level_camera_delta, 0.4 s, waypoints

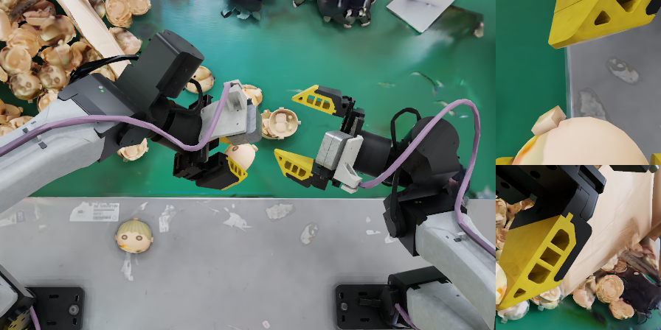R 99 657 246, -94 4 34, 25 -58 78, 75. L 28 692 212, 76 62 -16, -3 -22 -98, 48. Camera 849, 6 96 28, 100 -6 0

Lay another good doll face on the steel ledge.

R500530515467519471501 L460530460518527533490
